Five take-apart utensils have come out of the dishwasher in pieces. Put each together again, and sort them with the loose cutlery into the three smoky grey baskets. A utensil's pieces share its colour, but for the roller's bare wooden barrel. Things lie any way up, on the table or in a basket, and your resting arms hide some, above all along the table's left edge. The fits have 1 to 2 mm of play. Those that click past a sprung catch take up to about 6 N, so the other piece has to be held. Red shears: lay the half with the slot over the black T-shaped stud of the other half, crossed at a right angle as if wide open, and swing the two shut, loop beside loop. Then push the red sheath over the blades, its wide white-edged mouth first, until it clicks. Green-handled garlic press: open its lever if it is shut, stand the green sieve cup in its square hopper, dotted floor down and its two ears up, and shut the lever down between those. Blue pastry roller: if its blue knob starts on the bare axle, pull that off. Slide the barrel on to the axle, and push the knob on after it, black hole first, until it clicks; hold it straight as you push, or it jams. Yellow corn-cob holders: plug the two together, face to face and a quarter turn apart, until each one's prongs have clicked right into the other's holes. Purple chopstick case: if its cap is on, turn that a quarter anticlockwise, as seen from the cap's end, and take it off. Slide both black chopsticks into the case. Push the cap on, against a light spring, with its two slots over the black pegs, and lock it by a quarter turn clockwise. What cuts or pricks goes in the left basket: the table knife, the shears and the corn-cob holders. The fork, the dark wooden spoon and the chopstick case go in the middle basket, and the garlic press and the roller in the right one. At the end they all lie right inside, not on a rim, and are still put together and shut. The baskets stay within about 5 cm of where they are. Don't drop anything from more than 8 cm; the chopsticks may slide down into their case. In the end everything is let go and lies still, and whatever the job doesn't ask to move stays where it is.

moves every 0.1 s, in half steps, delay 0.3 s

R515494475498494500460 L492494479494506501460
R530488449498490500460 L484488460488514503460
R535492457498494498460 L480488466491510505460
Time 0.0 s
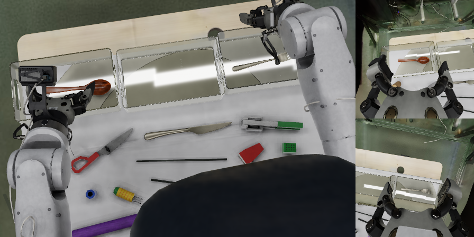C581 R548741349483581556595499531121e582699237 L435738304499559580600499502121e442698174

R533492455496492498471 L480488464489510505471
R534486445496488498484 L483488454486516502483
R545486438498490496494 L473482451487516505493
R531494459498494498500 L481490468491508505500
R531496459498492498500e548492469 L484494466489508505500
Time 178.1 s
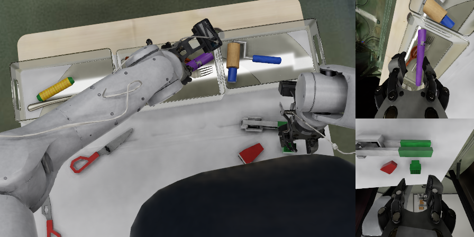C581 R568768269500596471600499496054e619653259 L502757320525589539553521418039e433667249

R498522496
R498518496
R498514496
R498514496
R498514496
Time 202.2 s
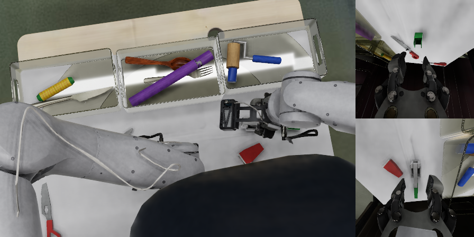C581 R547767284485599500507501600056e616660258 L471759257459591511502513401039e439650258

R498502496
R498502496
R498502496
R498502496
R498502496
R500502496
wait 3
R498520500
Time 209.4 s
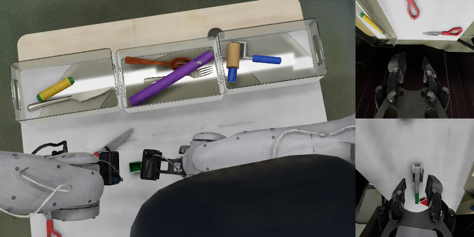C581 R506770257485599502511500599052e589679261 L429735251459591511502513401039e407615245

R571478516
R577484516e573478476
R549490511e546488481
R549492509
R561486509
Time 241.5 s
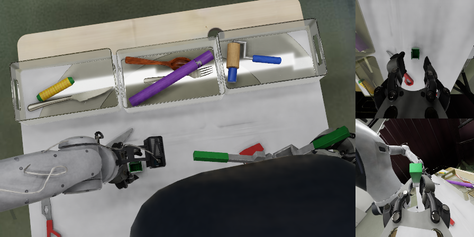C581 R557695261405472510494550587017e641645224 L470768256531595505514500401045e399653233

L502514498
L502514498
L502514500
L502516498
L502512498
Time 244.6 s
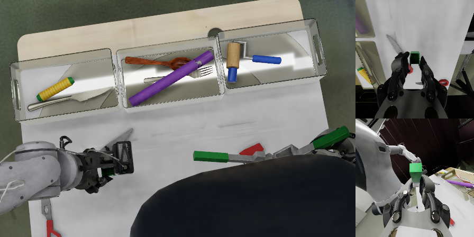C581 R557696262405472510495548587017e641646225 L451757252540592504512499401025e386641217

R467508492508498501490 L489452505503500488490
R458510493512498501490 L495450506503500486490
R442518494518500500490 L500434502502502480490
R431520490520498502490 L497424506504502478490
R453512491512498501490 L499450506503502486490
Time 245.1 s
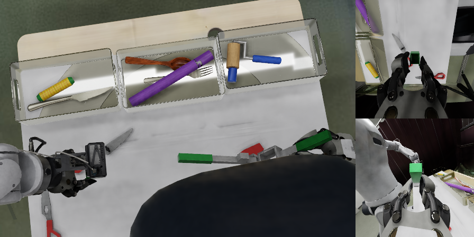C581 R548699261404472507495538592017e639650228 L449744251552585504511498401025e382635205

R454512493512498501490 L503452506503500486490
R442518494518500502490 L512436503502502480490
R431520490522498502490 L512424505504502478490
R453512491514498502490 L507450507503500486490
R458512493512498501490 L513452507503500486490
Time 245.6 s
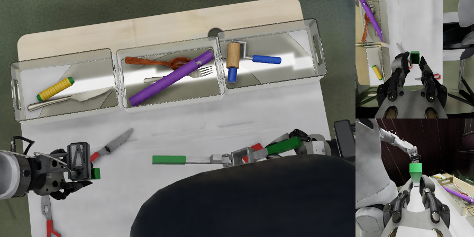C581 R534704260404472502496523597017e635657233 L450728250566575504508498400025e380631195

R451518493516500502490 L524438503502502480490
R439518491518498502490 L526428505504502478490
R459510492510498501490 L515452506503500486490
R470506495508498503490 L519454506503500488490
R470508495510500501490 L532442503502502482490
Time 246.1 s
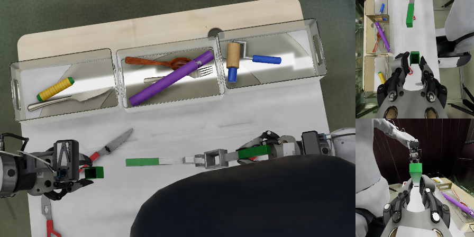C581 R522709258404472497495508600017e630665237 L455713251577564504507499400025e380630189

R464508494510500501490e482526500 L538430506502502480490
R476504495e488520497 L522456504501502488490
R490502497 L535470508503502492490
R496502498 L555472508501502490490
R498500498 L570468508503502488490
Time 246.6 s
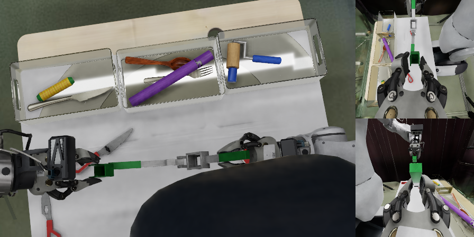C581 R515710257404472495494501600017e626670239 L462700252585553505506499400025e380629188

L542482505503502494490
L544496503
L559504508
L574504504498502496490
L566522501e510498574
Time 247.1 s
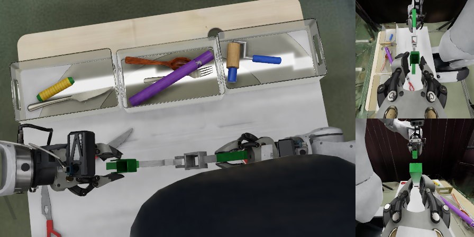C581 R515711257404472495494501600017e625671239 L475697254587549506506501400025e381630196

L557540498e514502576
L535530496
L528528499
L530530501
L528530497
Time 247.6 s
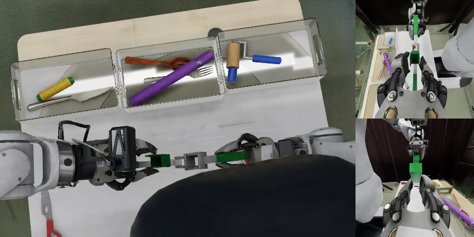C581 R514711257404472495494501600017e625671239 L489703255588547505506500400025e383631209

L522524498
L518520500
L516514502
L512512501
L510510501
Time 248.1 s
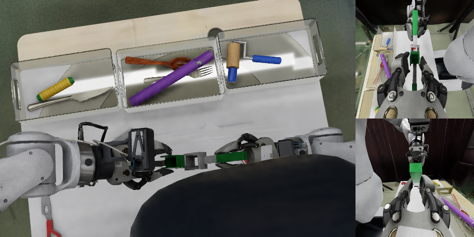C581 R514710257404472495494501600017e625671239 L495709255588547505506500400025e385633216

L510510501
L510510501
L510510501
L508504503
L504500502
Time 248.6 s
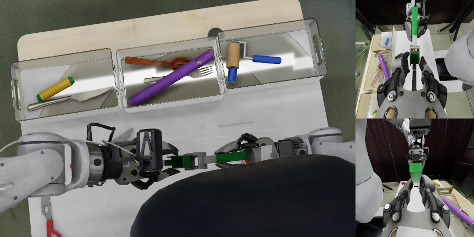C581 R514710257404472495494501600017e625671239 L497712255588547505505500400025e386635220

hold
hold
L506502505502500498490
L510504505502502496490
L508504503
hold
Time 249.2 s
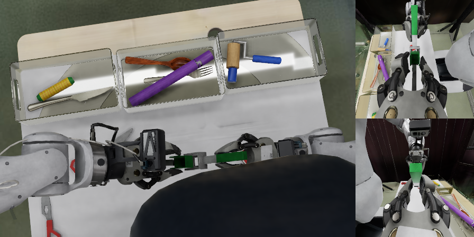C581 R514710257404472495494501600017e625671239 L499712256589546505505500400025e387636222

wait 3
L500500498
L498502496498500498490
L498502496
L498504498
hold
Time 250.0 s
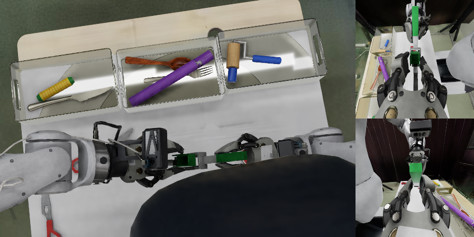C581 R514710257404472495494501600017e625671239 L500713256589545504504500400025e388637223

hold
L502506500
L504510500500502498490
L508510499
L508512499
L506506499
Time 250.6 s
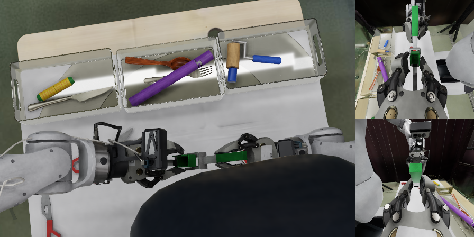C581 R514710257404472495494501600017e625671239 L500714256590544504504500400025e388637223

hold
hold
hold
hold
L506506501
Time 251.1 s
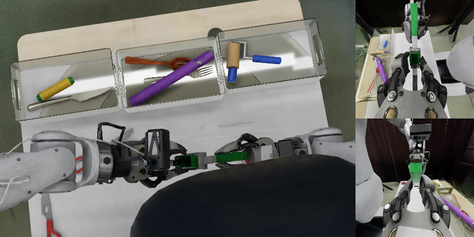C581 R514710257404472495494501600017e625671239 L501715256590544503504500400025e389639225

L510510501500498500490
L510510501500496500490
L508508501
L504504500
hold
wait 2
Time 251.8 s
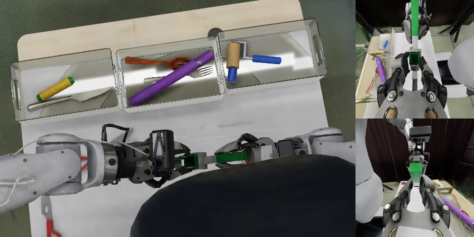C581 R514710257404472495494501600017e625671239 L503717256590544505505500400025e390640226

L500500500500500500514
L500500500500500500512
L500500500500500500510
hold
hold
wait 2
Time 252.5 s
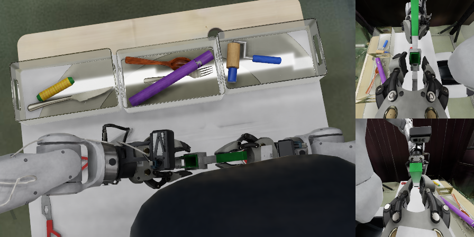C581 R514710257404472495494501600017e625671239 L503717256590544505505500400036e390639225

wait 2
L484476498
L470450499
L450450501498492498500
L438464499495488493500
L450480497494490495500
R505502507490504501490 L478492500
R511504511478508502490 L496496498
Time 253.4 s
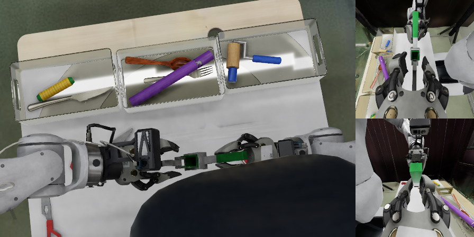C581 R514710257404472495494501600017e625671238 L493708255590542508510497401036e385635217

R517508512470510501490
R519510514466510502490
R519512514464512502490
R519512514464512502490
R519512512465512504490
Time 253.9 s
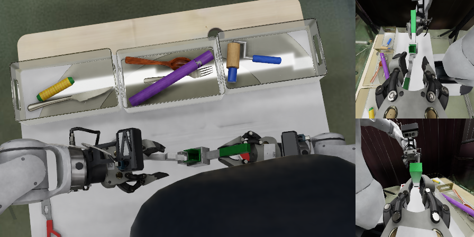C581 R517711262405469510503524597017e626671236 L491708255590542509511497401036e383634212

R519510512465512504490
R519510512465512506490 L485502508491490493500
R521510512465512508490 L470506517482478484500
R519510512465510510490 L467514523478474483500
R519510512467510510490 L475514523476474483500
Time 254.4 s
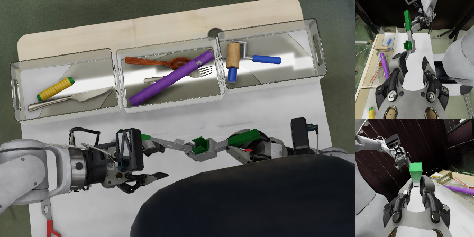C581 R521712267409471529511551585017e628671234 L491707255591540510513494401036e383634211

R519510514467512510490 L483512526478474482500
R519510512466512512490 L485514525478476482500
R517510510468512515490 L487514523478478482500
R517510512468512515490 L489512523478478480500
R517508512468512517490 L491514523476478477500
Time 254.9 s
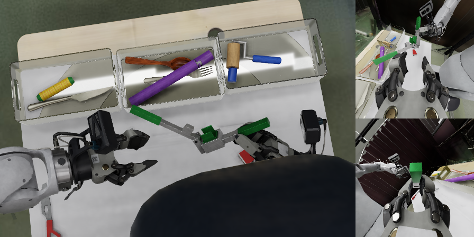C581 R527714272417473549513576563017e629671232 L485709262593527525532471410036e383637210

R515508512470512517490e502506484 L491514523476480477500
R515508512472512517490e502506486 L493514523478480478500
R515506512474512517490 L495512524478480478500
R509504509480510514490 L498512522479482476500
R506504505485506510490 L497510524479482474500
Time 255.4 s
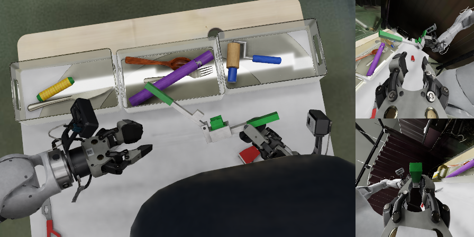C581 R532717277428478566506592538017e629671230 L483711269591514539540446426036e385642213

R502502500491502505490 L499512524479484474500
R498500496 L499512524481484474500
R498500496 L501512526481484472500
R500502496 L501512526481486472500
R500502496 L503512526481488472500
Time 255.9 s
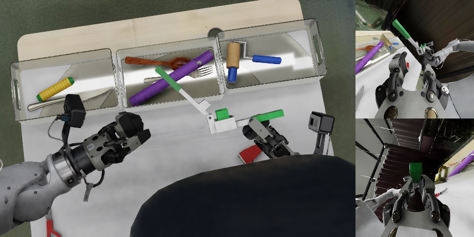C581 R533717279434480572501596527017e629672229 L482712275586501551534424444036e388649217

L505512527481486470500
L509512527483486470500
L511512525483488470500
L517512526483490472500
L524510523487492474500
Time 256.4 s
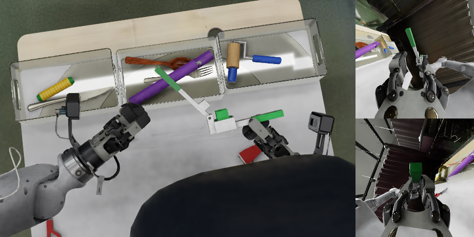C581 R533717279434480572501596527017e629672229 L483714283576487564514408464036e394658222

L521506514492494483500
L517506508495496493500e511522493
L515502506496498496500e505518490
L513500505
L516502504
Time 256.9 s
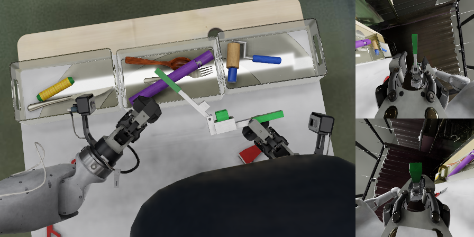C581 R533717279433480572501596527017e629672229 L488715287570481569501404472036e400665225

L516502504498498498500
L514502503
L514502503498498496500
L508502503e505514490
L502502502e501510490
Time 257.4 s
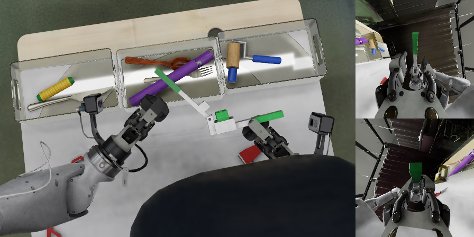C581 R533717278433480572501596527017e629672229 L491715287569480569499404474036e401667224

L496504504
L498504504
hold
hold
hold
